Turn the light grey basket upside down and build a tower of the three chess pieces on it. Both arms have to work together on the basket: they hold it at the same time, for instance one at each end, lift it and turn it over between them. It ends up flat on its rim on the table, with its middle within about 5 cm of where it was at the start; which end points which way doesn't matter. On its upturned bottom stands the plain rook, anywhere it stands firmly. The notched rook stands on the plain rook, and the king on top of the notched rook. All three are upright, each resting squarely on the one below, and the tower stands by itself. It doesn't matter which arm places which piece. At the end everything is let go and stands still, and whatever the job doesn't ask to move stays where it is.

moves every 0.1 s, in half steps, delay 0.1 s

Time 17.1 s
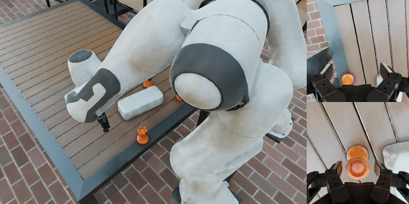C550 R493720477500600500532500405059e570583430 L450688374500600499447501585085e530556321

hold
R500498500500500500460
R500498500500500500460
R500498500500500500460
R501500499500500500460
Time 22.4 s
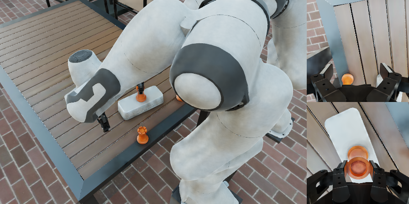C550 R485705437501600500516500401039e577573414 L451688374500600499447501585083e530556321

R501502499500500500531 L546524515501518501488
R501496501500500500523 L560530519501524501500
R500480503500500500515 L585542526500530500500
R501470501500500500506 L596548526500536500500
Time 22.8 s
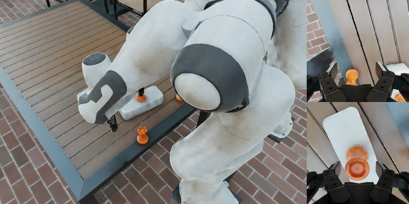C550 R485706436500600500516500401067e577573414 L461693377500600500461500592070e531556321

R508442503501498499500 L598550530500538500500
R517424507501496499500 L592548527501536501500
R560442519501482499500 L570536523500528500500
R602476529500466500500 L557530518500520500500
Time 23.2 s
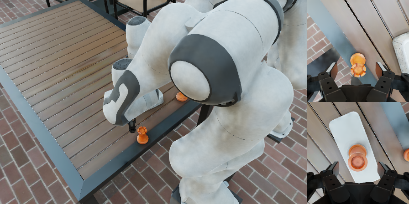C550 R487695437500600500520500402070e584569414 L481703383500600500487500599070e532556323

R626508538500462500500 L535520512500514500500
R620506537501462501500 L525516510501510501500
R613500533501460501500 L511508503
R615502531501460501500 L503502503
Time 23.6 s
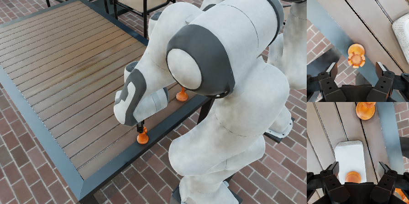C550 R511696444501600500547500412070e598561417 L488706385500600501496499600070e532556327

R612504534500464500500
R606504531500466500500
R582502525499472501500
R566500519500478503500
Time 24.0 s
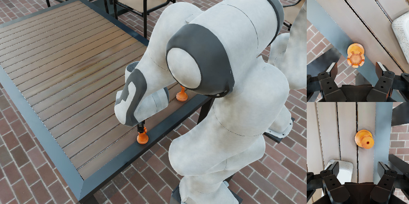C550 R532697450501600500568499427070e612557419 L488707385500600501497499600070e532556327

R542500511501486501500
R532498509500490500500
R517498504
R506496503
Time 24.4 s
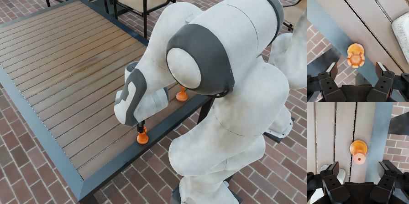C550 R541698453500600500575500434070e618556419 L488707385500600501496499600070e532556327

R501496499
hold
hold
hold
hold
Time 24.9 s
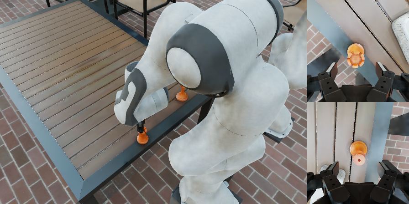C550 R541697453500600500575500434070e619556419 L488707385500600500496500600070e532556327

hold
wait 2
L500516500500500500489
L501530499500500500489
L501552499500500500493
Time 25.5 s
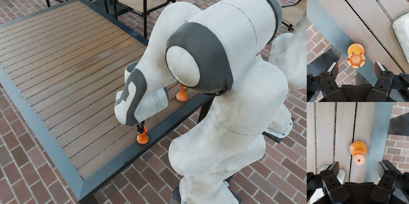C550 R541697453500600500576500434070e619555419 L488708385500600500496500600063e532556330

L500562500
L499554501
L500538503
L497512503
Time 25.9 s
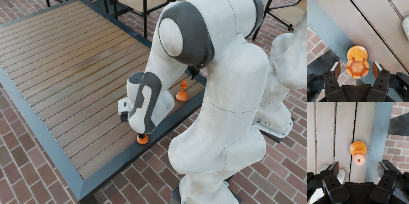C550 R541697453500600500576500434070e619555419 L489720385500600499496501600059e530561347

hold
hold
hold
hold
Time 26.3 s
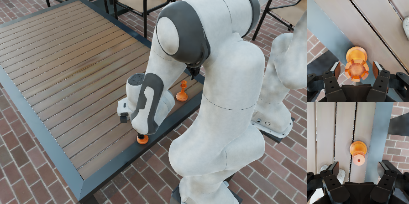C550 R541697453500600500576500434070e619555419 L488721385500600500496500600059e530561349

hold
L501498499500500500460
L501498499500500500460
L501498499500500500460
L500500500500500500460
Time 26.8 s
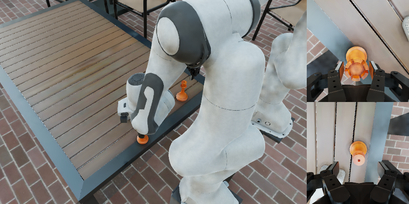C550 R541697453500600500576500434070e619555419 L489720385500600500496500600043e530561349

L501500499500500500461
L500500500500500500461
L500486500500504500461
L500472500
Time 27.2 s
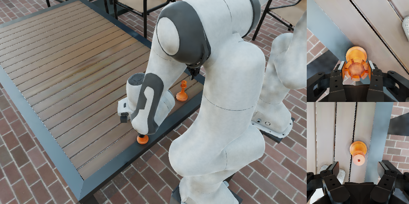C550 R541697453500600500576500434070e619555419 L488720385500600500497500600039e530561347

L501436499500510500490
L503412497499516499490
L501382504497524500490e509476314
L498366510499528501490e522490313
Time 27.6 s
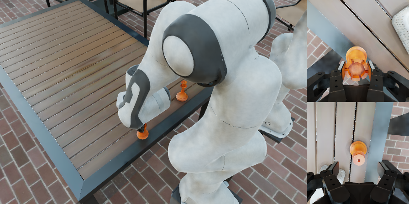C550 R541697453500600500576500434070e619555419 L489707386500600501507499600039e531557330

L498384545499532501490
L506416578497536500490
L508450617496536498490
L505462625499534499490
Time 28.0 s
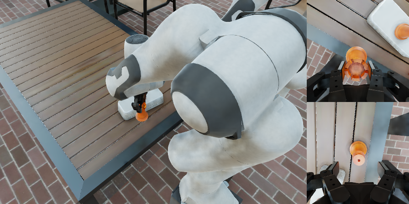C550 R541697453500600500576500434070e619555419 L489685398499600501532499595039e534556311

L498474620499532499490
L500474616499532499490
L504476596499526499490
L500482578499520499490
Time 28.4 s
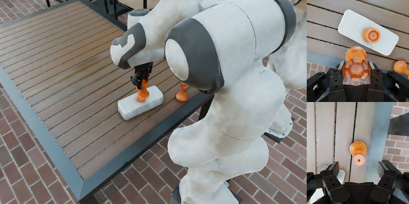C550 R541697453500600500576500434070e619555419 L490679423499600501554500584039e534556329

L498490545499514499490
L498492534499510499490
L502496514
L503500506
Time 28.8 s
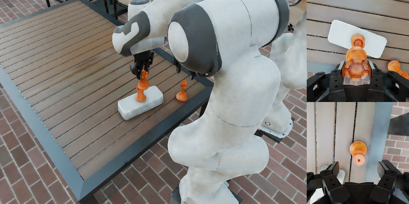C550 R541697453500600500576500434070e619555419 L490676432500600500562500579039e535557337

hold
hold
hold
R500514500500500500481 L493506507
R500526497500500500481 L484512515
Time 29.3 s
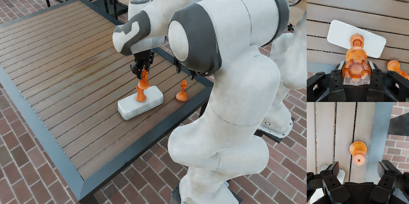C550 R541697453500600500576500434068e618556419 L490676433500600500562500579039e535557339

R499548499501500501485 L475524526
R497558497501500501494 L470532530
R499560499 L481534520
R497556497 L494530508
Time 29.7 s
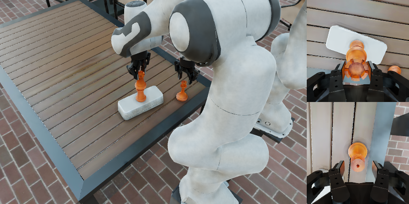C550 R542706453500600500575500434051e610557420 L485682437500600500562501579039e536560347

R496542498 L503518500
R494534500 L500514500
R496516501 L499506501
R497506503 L501504501
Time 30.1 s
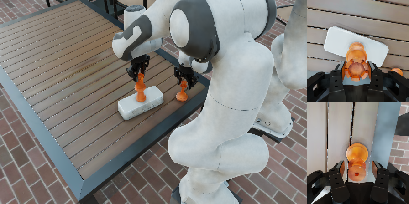C550 R542714452500600501575500434051e601560421 L485685437500600500562500579039e536561350

hold
hold
hold
hold
hold
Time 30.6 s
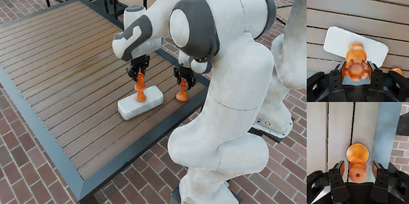C550 R542715452500600500575500434051e600561421 L485685438500600500562500579039e536561350

hold
R500500500500500500460 L500502500500500500540
R500500500500500500460 L500502500500500500540
R500500500500500500460 L500500500500500500540
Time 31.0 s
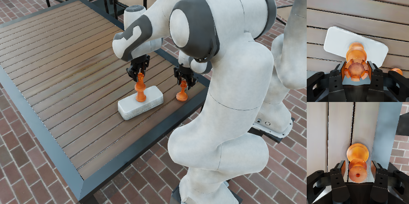C550 R542715452500600500575500434043e600561421 L485686438500600500562500579043e536561350

R500500500500500500461 L499496501500500500538
R500500500500500500469 L497482500500500500529
R500500500500500500469 L499470499500500500521
R500488500500498500469 L496440493500500500512
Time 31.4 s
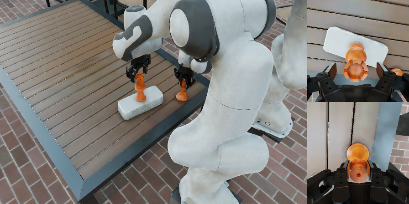C550 R541715452500600500575500434032e600560421 L485685438500600500562500579077e536561349

R500476500500496500490 L492422485
R501442499499490499490 L470434443
R504420499499486499490 L451460407
R500392497500484500490 L439484385
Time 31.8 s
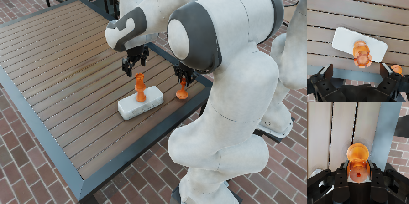C550 R541707452500600500579500439032e608558420 L481673431500600500562500579085e534557338

R497384497501480499490 L442484391
R479384489501476499490 L444484397
R461390484500474497490 L444486394
R435408473500472497490 L445484391
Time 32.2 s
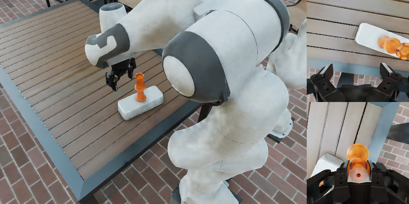C550 R538683451499600500588501453032e628555417 L468670409500600500562500579085e531556321

R422420468500470497490 L445484391
R411428464500470500490 L447486397
R410432466499472499490 L450488403e517504453
R410432466499472499490 L460490423e517502468
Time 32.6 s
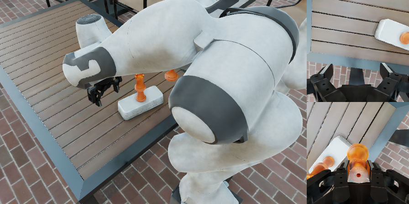C550 R521666444499600501596501474032e627555416 L457667387500600500561500579085e532556307

R408430464499470499490 L469490439
R410430466499470499490 L482492462
R410430466500472497490 L486494470
R412436469500472497490 L494496484
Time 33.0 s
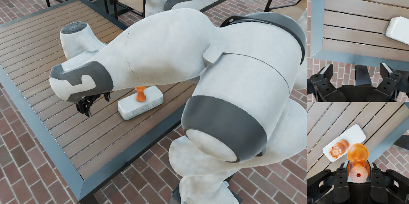C550 R502652436499600500600501496032e616556415 L451666376500600500562500579085e534557303

R412438469500472497490 L499498493
R443488482499480499490
R471534494500488500490
R496552501
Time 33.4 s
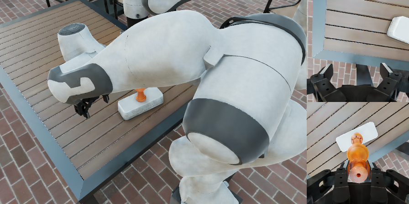C550 R487645430500600500599500514032e604558414 L450666374500600500562500579085e534557302

R499532501
hold
hold
hold
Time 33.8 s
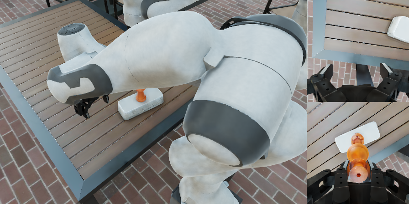C550 R487651430500600500599500516032e602559414 L450666374500600500562500579085e534557302

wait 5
R498504510
R496510520
R493522534
R490534539
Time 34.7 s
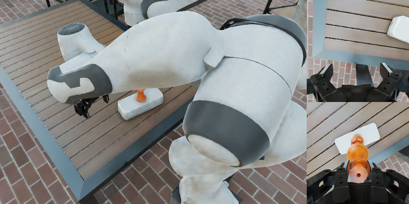C550 R487652433500600500599500515032e602559414 L450666374500600500562500579085e534557301

R492534524
R494528505
R497518494
R499514499
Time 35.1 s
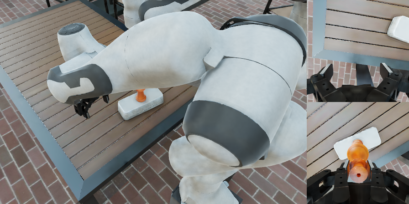C550 R486658437500600500599500515031e599560415 L450666374500600500562500579085e534557301

R499508501
R497504500
hold
hold
R497500500500498500540
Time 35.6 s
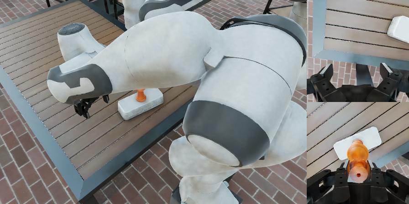C550 R486659437500600500599500515031e598561415 L450666374500600500562500579085e534557301

R497500500500498500540
R497500500500500500540
R499500499499500499540
R499486499499500499536
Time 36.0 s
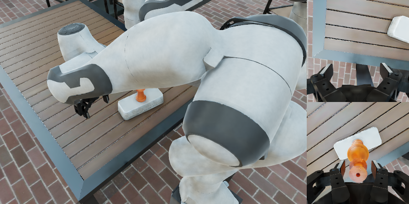C550 R486659437500600500599500516053e599560415 L450666374500600500562500579085e534557301

R500474500500500500528
R501438501500500500519
R507414502501500499511
R546414515
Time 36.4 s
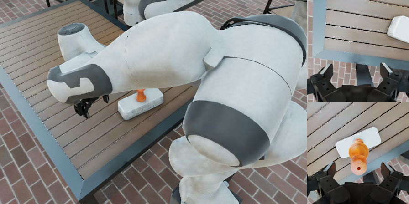C550 R485651437499600500599501516084e602559415 L450666374500600500562500579085e534557301

R586436527
R617476537
R618492539
R596504529
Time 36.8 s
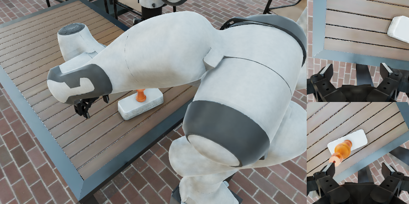C550 R503639443500600500599500515085e617556415 L450666374500600500562500579085e534557301

R575502524
R549498515
R535500512
R515500505
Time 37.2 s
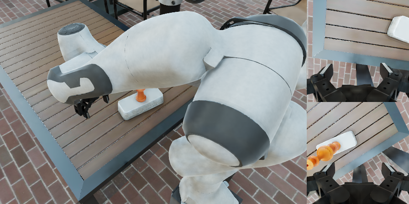C550 R517639447500600500599500515085e631555415 L450666374500600500562500579085e534557301

R504500502
hold
hold
hold
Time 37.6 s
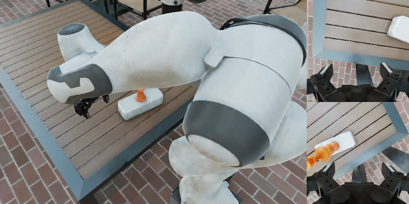C550 R518639447500600500599500515085e632555415 L450666374500600500562500579085e534557301

hold
hold
hold
hold
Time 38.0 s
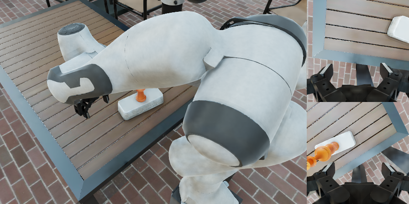C550 R518639447500600501599500516085e632555415 L450666374500600500562500579085e534557301

hold
hold
hold
hold
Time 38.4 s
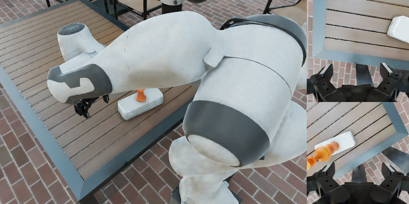C550 R518639447500600501599500516085e632555415 L450666374500600500562500579085e534557301

hold
hold
hold
hold
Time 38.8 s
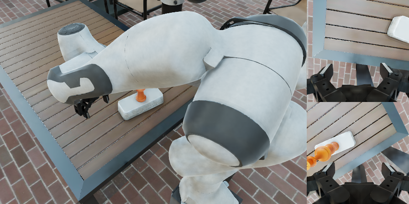C550 R518639447500600501599500516085e632555415 L450666374500600500562500579085e534557301

done
